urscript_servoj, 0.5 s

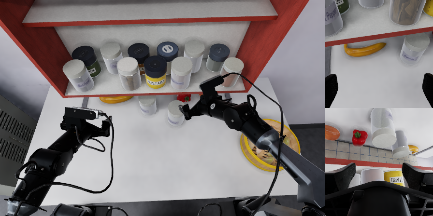R joints 23 79 -57 13 26 -7, 359 -118 218, 62 39 -68, -47 88 8, 98. L joints -12 52 -40 1 24 -4, 291 227 254, 81 -17 -56, -20 -98 0, 98. Camera -5 1 803, 51 -1 -86, -3 -100 -1
servoj([0.3984, 1.3710, -0.9997, 0.2191, 0.4589, -0.1280]) # right
rq_move(4) # right
servoj([-0.2058, 0.9000, -0.6915, 0.0125, 0.4270, -0.0616]) # left
rq_move(3) # left

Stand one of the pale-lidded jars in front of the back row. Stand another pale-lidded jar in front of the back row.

servoj([0.6297, 1.3686, -0.4198, 0.5531, -0.3095, -0.2897]) # right
rq_move(0) # right
servoj([-0.2133, 0.9036, -0.6753, 0.0196, 0.4092, -0.0683]) # left
rq_move(0) # left
